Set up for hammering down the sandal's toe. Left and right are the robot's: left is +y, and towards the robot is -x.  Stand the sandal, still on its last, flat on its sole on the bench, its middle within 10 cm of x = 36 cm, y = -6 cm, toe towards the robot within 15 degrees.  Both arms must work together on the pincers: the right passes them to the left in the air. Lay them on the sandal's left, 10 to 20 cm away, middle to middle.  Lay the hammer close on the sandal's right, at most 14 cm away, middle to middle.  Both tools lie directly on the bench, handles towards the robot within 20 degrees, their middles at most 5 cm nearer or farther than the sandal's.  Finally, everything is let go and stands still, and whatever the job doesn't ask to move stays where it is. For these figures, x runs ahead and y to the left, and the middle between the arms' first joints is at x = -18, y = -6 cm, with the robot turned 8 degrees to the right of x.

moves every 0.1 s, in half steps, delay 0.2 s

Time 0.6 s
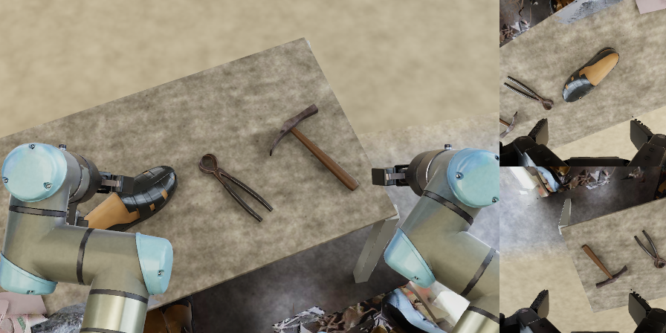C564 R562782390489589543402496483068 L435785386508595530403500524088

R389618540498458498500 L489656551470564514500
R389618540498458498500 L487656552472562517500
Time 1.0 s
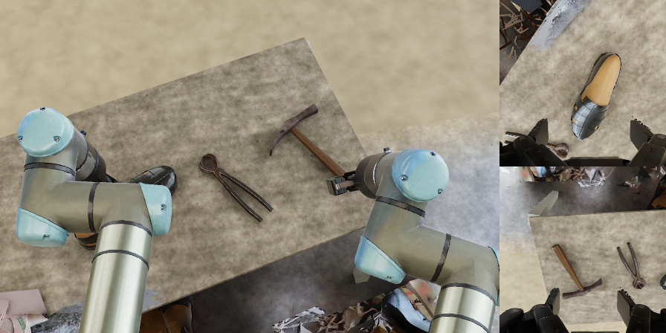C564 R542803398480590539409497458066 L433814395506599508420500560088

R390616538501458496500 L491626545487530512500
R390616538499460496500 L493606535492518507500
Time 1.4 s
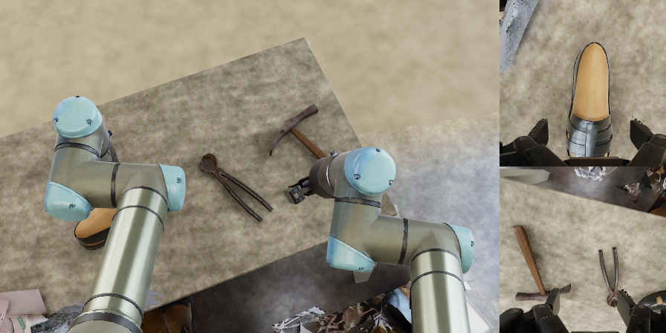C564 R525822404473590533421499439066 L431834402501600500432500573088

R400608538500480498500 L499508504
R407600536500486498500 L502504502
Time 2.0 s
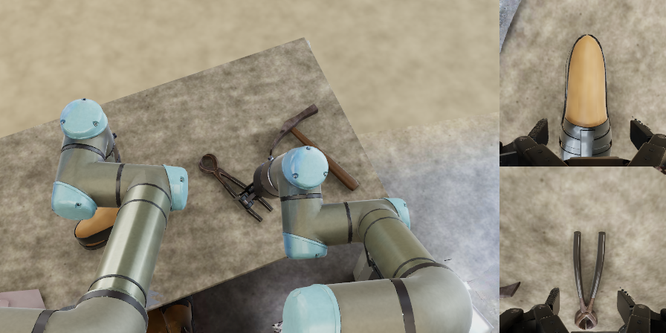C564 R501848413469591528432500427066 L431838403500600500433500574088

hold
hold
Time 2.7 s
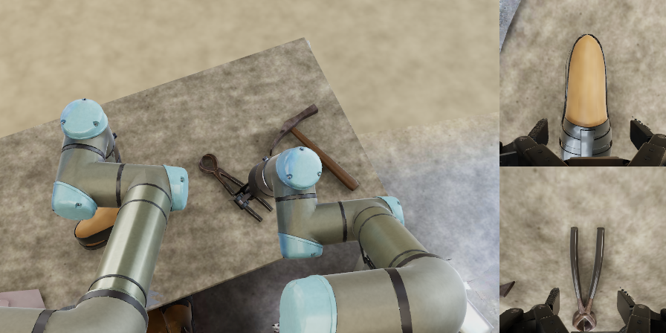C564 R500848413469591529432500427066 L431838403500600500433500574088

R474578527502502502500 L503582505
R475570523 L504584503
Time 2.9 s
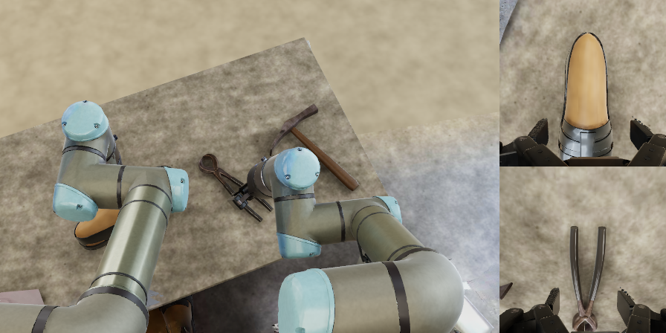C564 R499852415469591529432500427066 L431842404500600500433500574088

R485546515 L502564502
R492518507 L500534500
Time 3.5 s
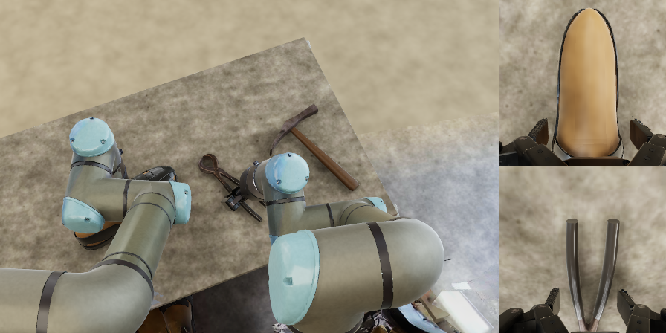C564 R495862418469590529431500427056 L432856404500600500434500575079

R500500500500500500460 L500500500500500500460
R500500500500500500460 L500500502500500500460
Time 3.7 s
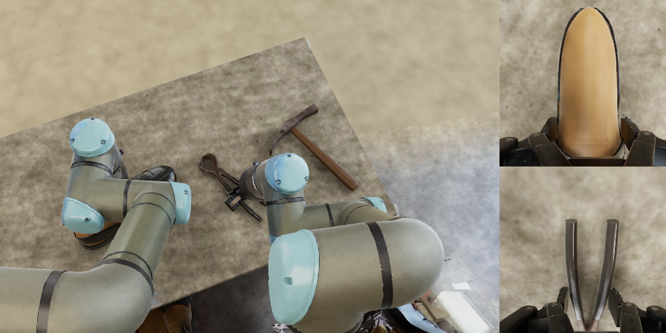C564 R495862418469590529431500427042 L432856404501600500434501575069

R500500500500500500460 L500500500500500500460
R500494500500500500460 L500488500500500500460
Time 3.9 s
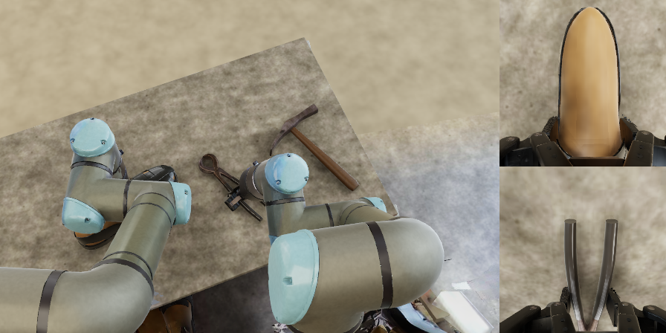C564 R495862418469590529431500427042 L432856404501600500434501575069

R500488500 L500478500
R502454500 L502442502500502500490
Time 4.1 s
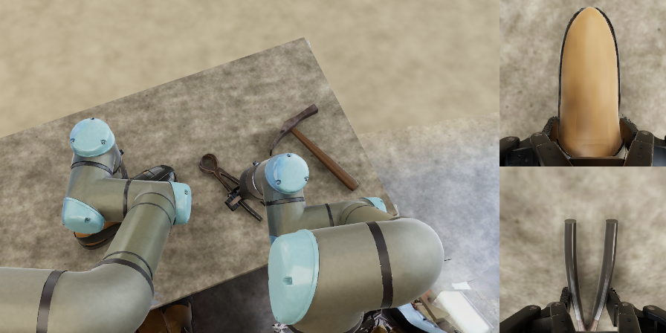C564 R495862418469590529431500427042 L432855404500600499434501575069

R502424502 L505414507502506500490
R519390508500488500490 L524414513502530500490
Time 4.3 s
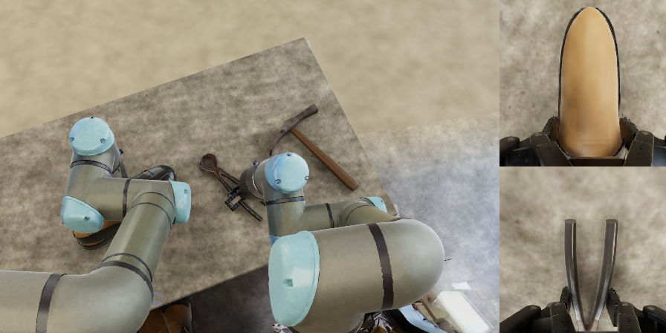C564 R495858418469591529431500427042 L432850404500600499434501575069

R534380513500476500490 L541440517502552500490
R572390525502452500490 L572472527500586498490
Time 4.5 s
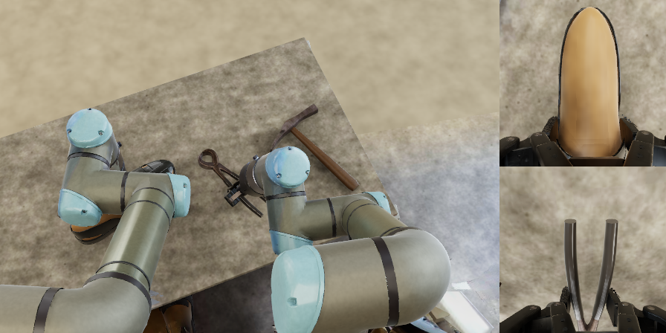C564 R497849418468591527434499425042 L434843405500600499442500581069

R596412530502436500490 L590484537500606498490
R623452538502422500490 L611496544500622498490
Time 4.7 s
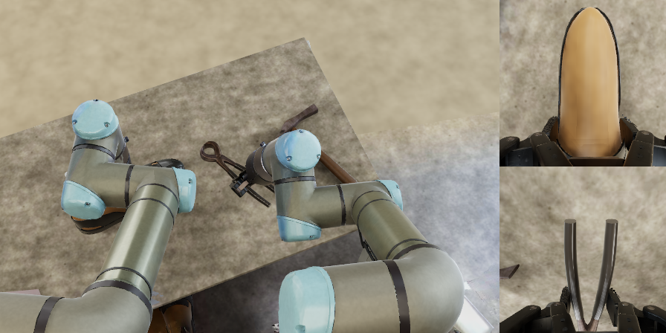C564 R501841420465591524442499419042 L438841406500600500458500591069

R624474540500418500490 L615496544500624500490
R625494538500420500490 L618498543500626500490
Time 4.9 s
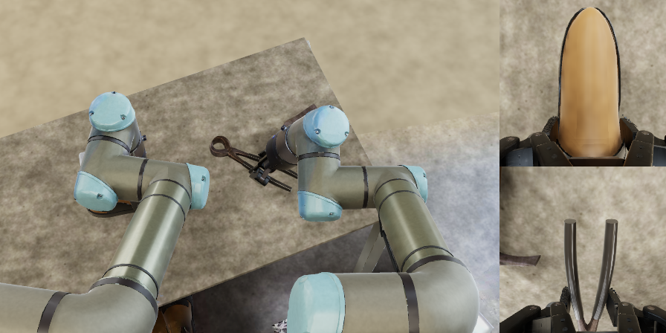C564 R514835424460591513469500405042 L451840411500600499505501600069

R617498537500424500490 L617498545500626500490
R586500526502444500490 L612508542500622500490
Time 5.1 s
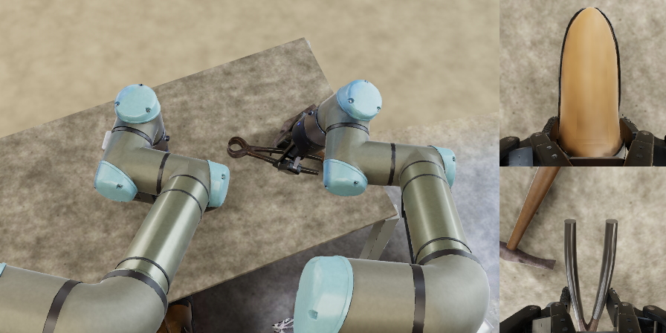C564 R526834427458591502495500400042 L461840415500600499544501590069

R561500519500460500490 L606516540500618498490
R527500506500482500490 L578526528500594498490
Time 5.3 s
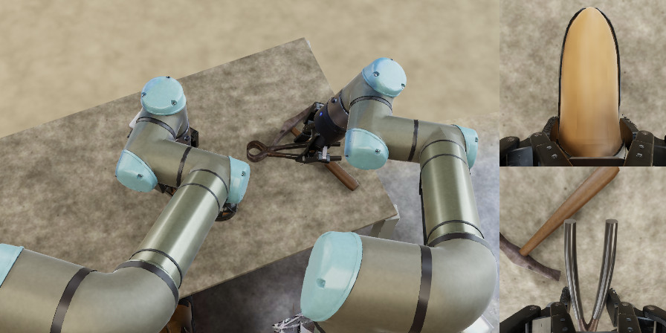C564 R533834430458591496510500401042 L469841418500600499568501573069

R515498505500492500490 L559530522500572498490
L528528512502536500490
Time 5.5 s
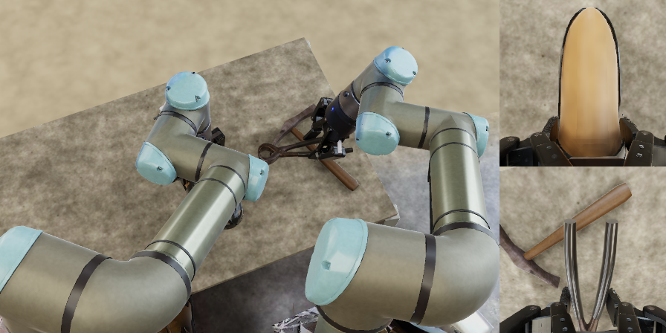C564 R536834430458591492518500402042 L477843421500600499589500546069

L517520508502518500490
L504508503
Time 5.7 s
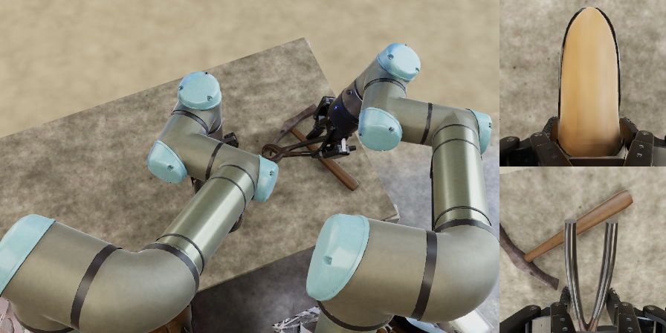C564 R536834430458591492518500402042 L481847422500600499595500532069

L502504500
hold
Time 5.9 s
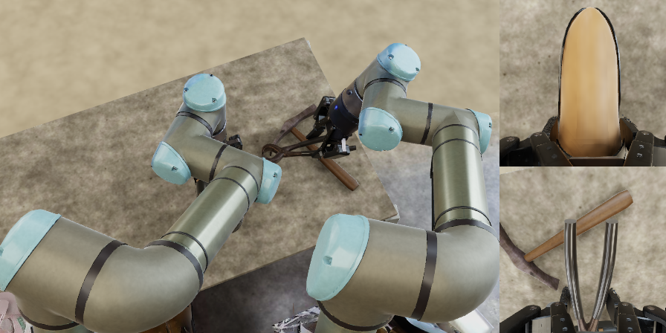C564 R536834430458591492518500402042 L481847422500600500595500531069

hold
hold
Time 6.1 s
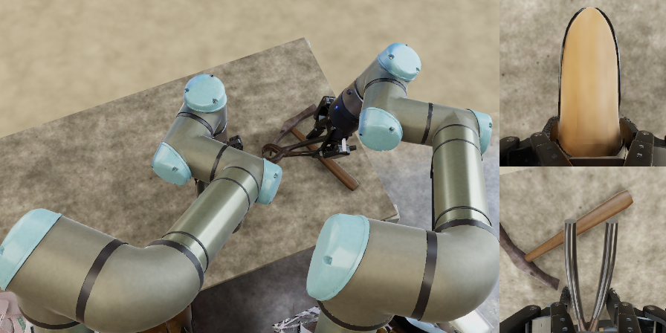C564 R536834431458591492518500402042 L481848422500600500595500531069

hold
L500506500
L500514500
L500532498
L501542496498502500490
L499536496
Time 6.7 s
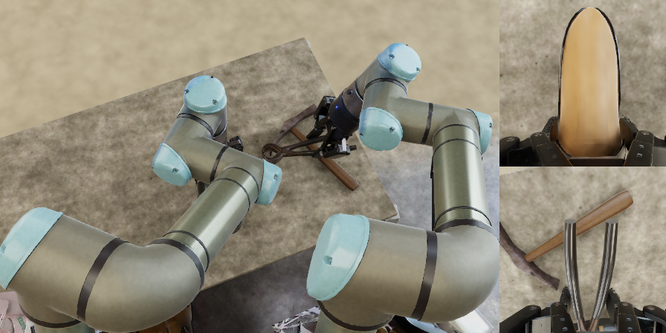C564 R536834431458591492518500402042 L481850422500600500595500531069

L500522498
L498508498500500500519
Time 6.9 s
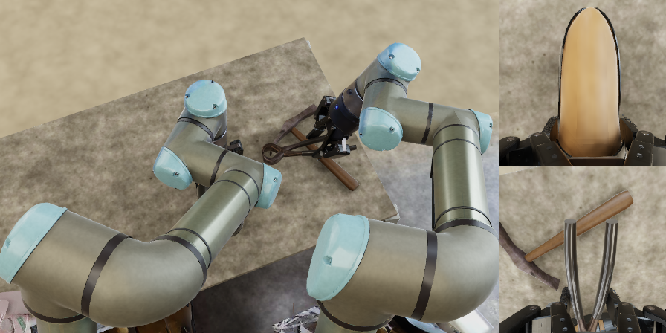C564 R536834431458591492518500402042 L481854422500600499595500530069

L500504498500500500519
L500502498500500500519
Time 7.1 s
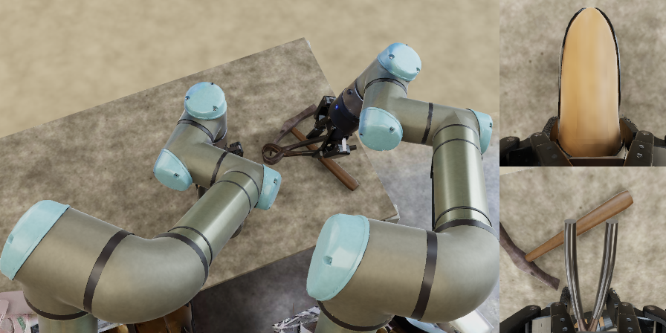C564 R536834431458591492518500402042 L481854422500600499595500530072

L500500500500500500513
hold
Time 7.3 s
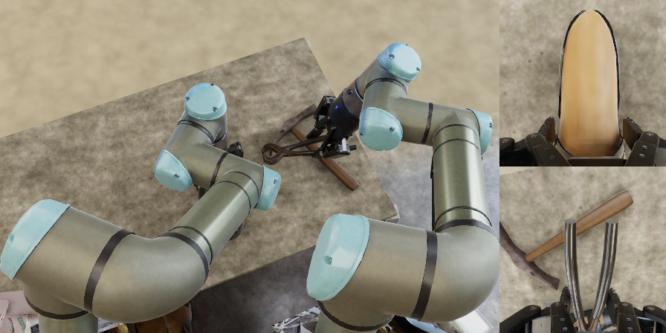C564 R536834431458591492518500402042 L481855422500600499595500530088

hold
hold
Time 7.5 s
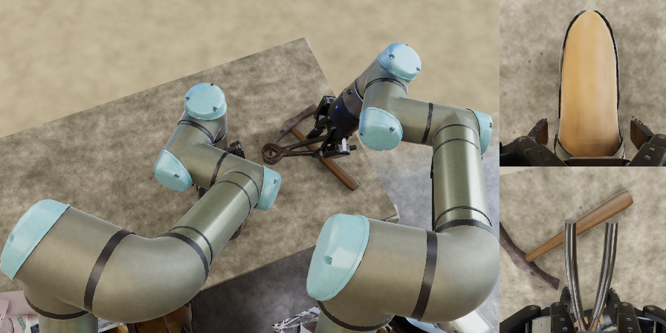C564 R536834431458591492518500402042 L481855422500600499595500530088

L500494500
L500486500
L500450500
L502418502
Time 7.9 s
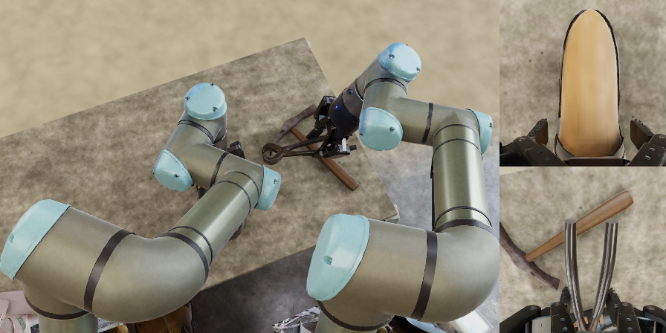C564 R536834431458591492518500402042 L481853422500600499595500530088

L518378504496482497500
L532362505493468496500
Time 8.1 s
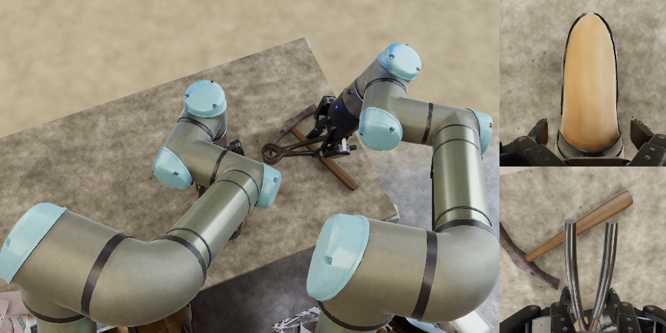C564 R536834431458591492518500402042 L481847422500600499595500530088

L563368509484434490500
L583390511479412485500
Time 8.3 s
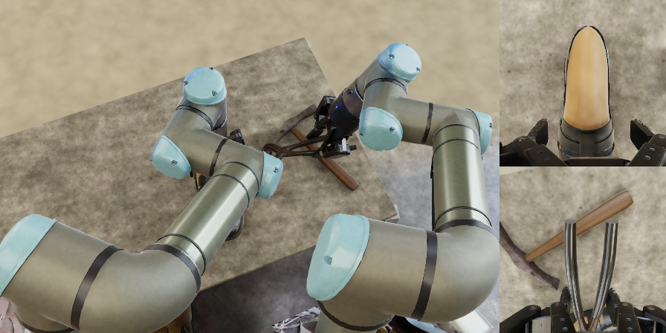C564 R536834431458591492518500402042 L485832422502600496590500543088

L607436516476388477470
L611468515477384473470
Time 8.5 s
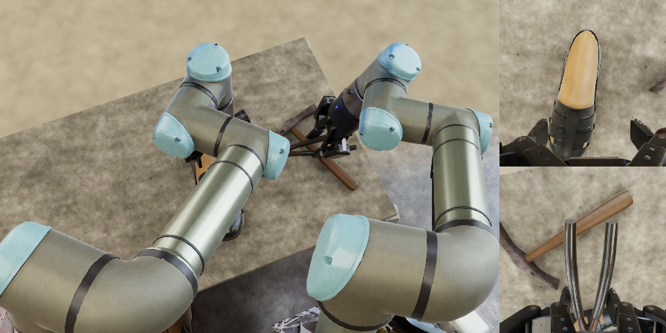C564 R536834431458591492518500402042 L490824423507599491579500561088

L613494517483382466472
L610494519489384465487
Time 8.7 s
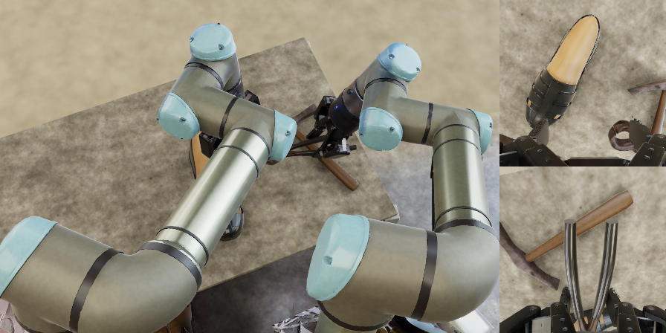C564 R536834431458591492518500402042 L500821424519598489552499586071

L591500513496404471500
L575498512499422477500
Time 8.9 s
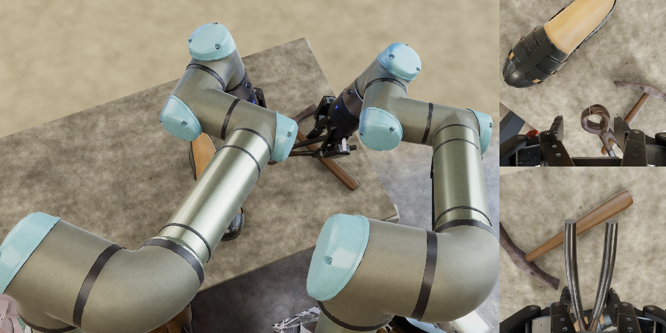C564 R536834431458591492518500402042 L513820426535594498509499600059

L542500507500458488500
L522500504499478494500
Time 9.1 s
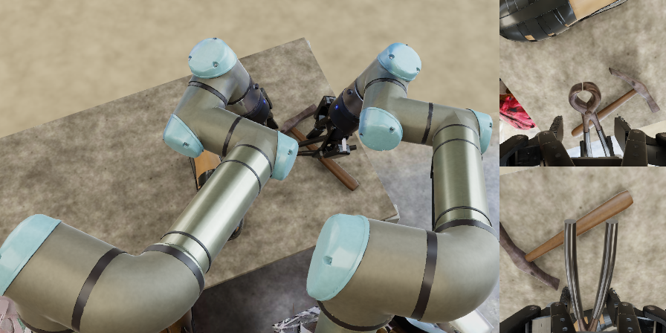C564 R536834431458591492518500402042 L519820427541591506487500599058

hold
hold
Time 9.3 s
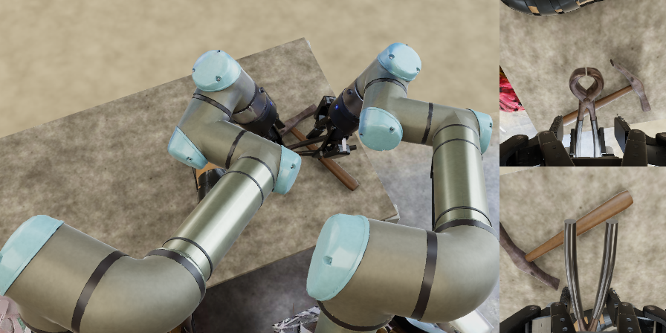C564 R536834431458591492518500402042 L520820428542590508481500598058

hold
hold
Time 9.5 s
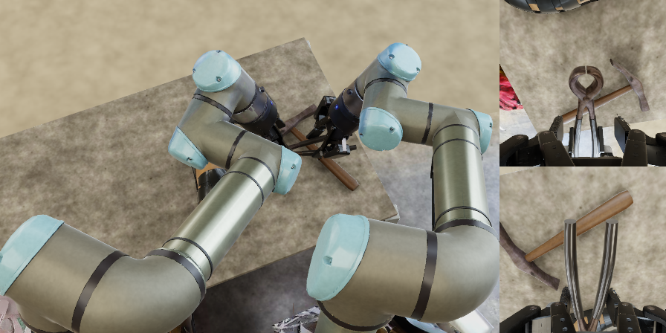C564 R536834431458591492518500402042 L520820428542590508481500598058

L508514500
L516528501
L532556505
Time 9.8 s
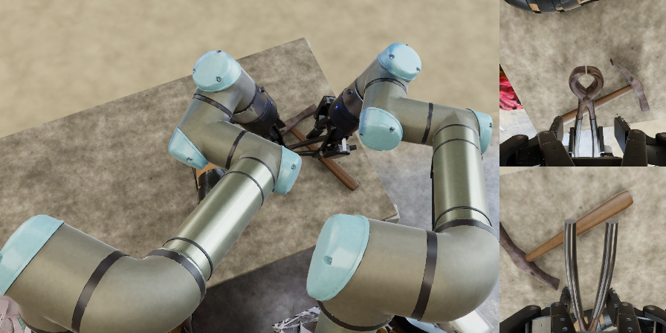C564 R536834431458591492518500402042 L521821428542590508481500598058

L542574507
L534562505
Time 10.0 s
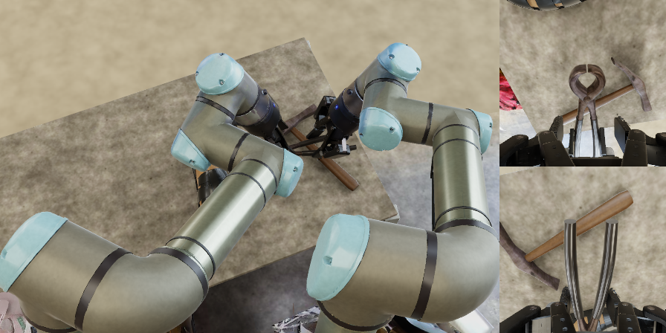C564 R536834431458591492518500402042 L524826428542590508481500598058

L518538502
L504514501500500502460
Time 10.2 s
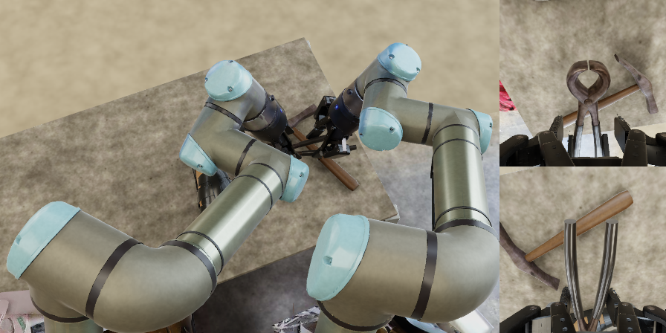C564 R536834431458591492518500402042 L527831428542590508481500598058

L502508500500500502460
L500504502500500502460
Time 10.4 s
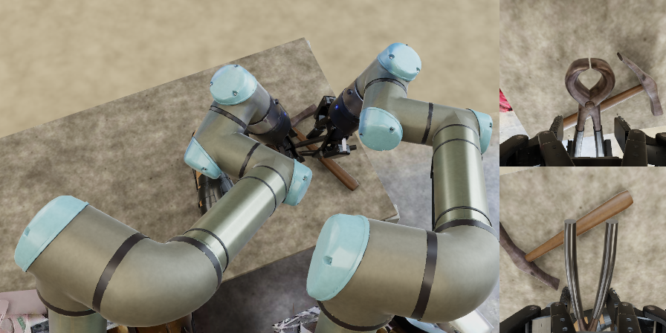C564 R536834431458591492518500402042 L528833428542590508481500598049

L502502502500500500460
L502500500500500500472
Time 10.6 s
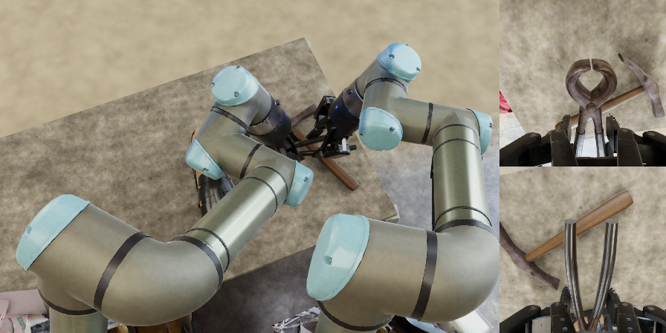C564 R536834430458591492518500402043 L527833429541591508481500598028

L500500500500500500472
L500500500500500500473
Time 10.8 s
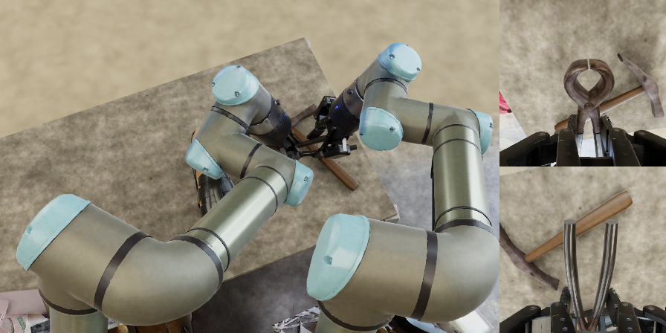C564 R536834430458591492518500402042 L528833429541591508481500598028

R498500500500500500524
R498500500500500500524
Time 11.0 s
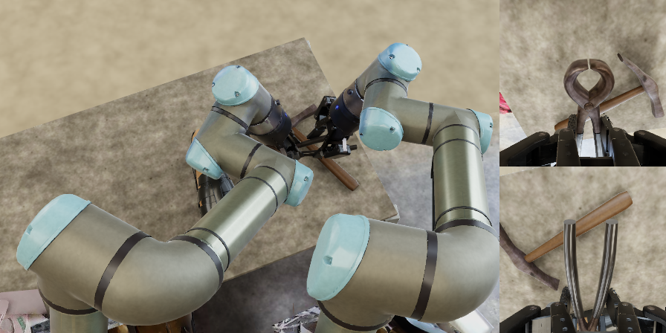C564 R536834430458591492518500402042 L528833429541591508481500598028

R510476502500500500524
R524452503500500500516
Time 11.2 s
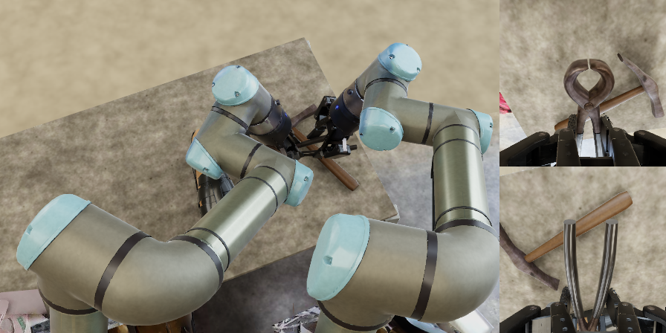C564 R536834431458591492518500402050 L528833429541591508481500598028

R530442504 L484500499
R526450503 L468500495
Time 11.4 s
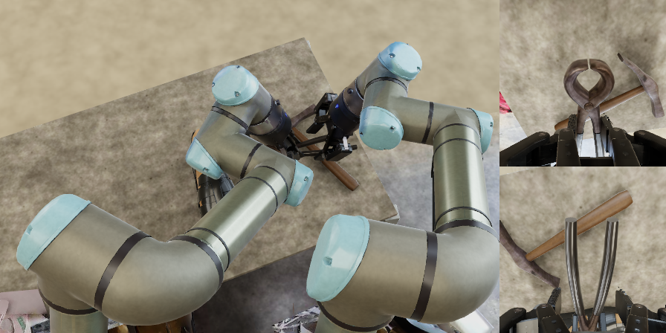C564 R538829431458590493518500402066 L528833429541591508481500598028

R511482508499508496500 L426496491500514500490
R501504513500516492500 L399488487500526500490
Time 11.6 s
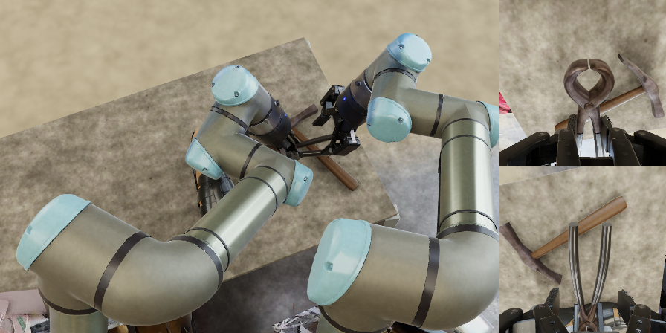C564 R540826431458590493518500402066 L525833428541591508481500598028

R487540532500542482500 L364484484500554500490
R480560545499564473500 L353480482500572498490
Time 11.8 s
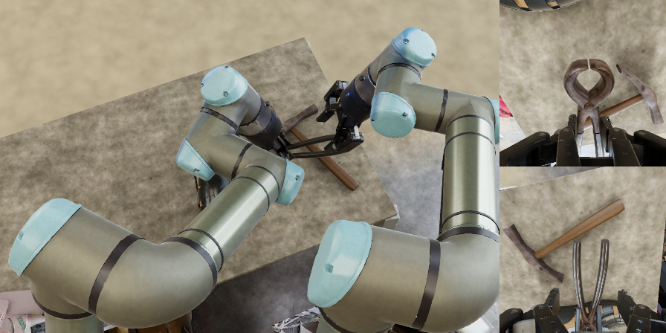C564 R540825433460591495513500401066 L517833427542591504489500599028

R472576557494588462480 L342480482502590498490
R472578557488596459480 L341484479502592498490
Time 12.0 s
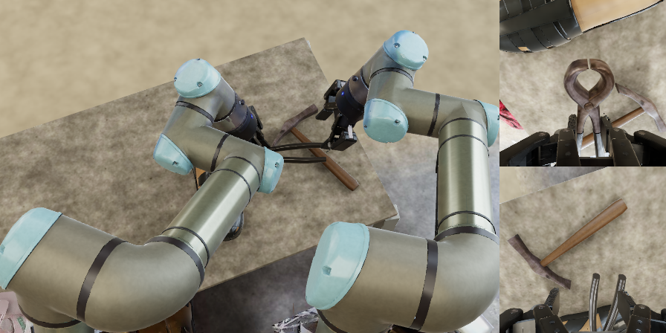C564 R538831438469595504488500401065 L500831425542591492517501598028

R472578557481594461482 L341492479500596500490
R474572556480586467500 L339494481500596500490
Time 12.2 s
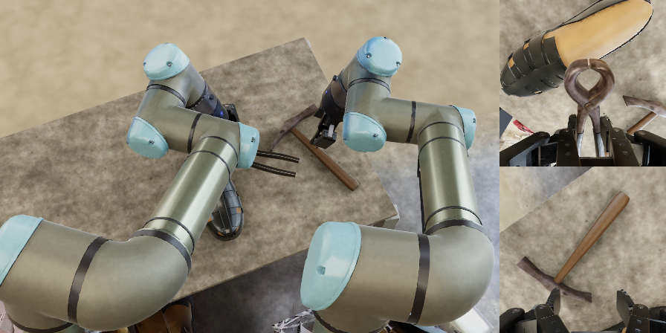C564 R535838443484598507459500409047 L486830422538591481546500589028

R481556543482562478500 L342504482500598500490
R486542528487542485500 L344512482500596498490
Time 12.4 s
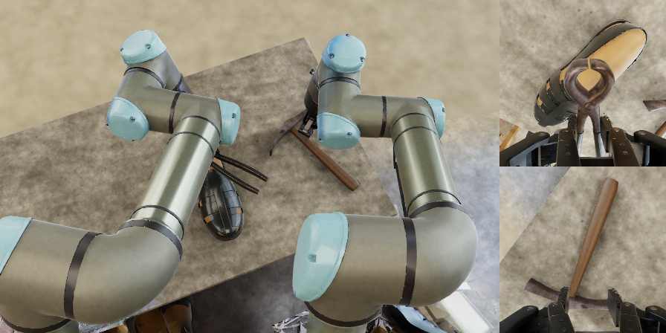C564 R533843449495600504437500423046 L471829420530591470571500571028

R496522511493518494500 L370546485500586500490
R497512504496508497500 L392574488500574500490
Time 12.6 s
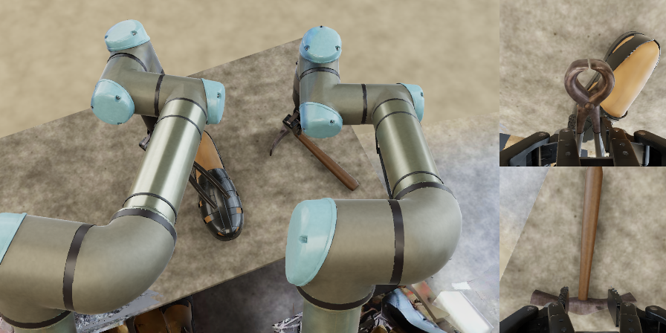C564 R532846451498600501429500429046 L461830419522590464585500552028

R500504498 L436604493500548500490
R502504498 L462616494500528500490
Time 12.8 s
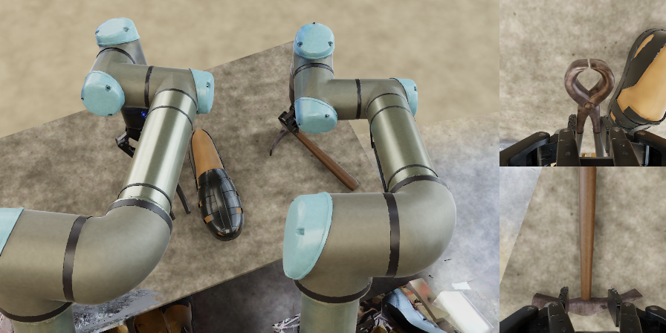C564 R532847451499600500427500432046 L449838418511591459597500526028

R500506498 L488596498500508500490
R500506498 L492568498
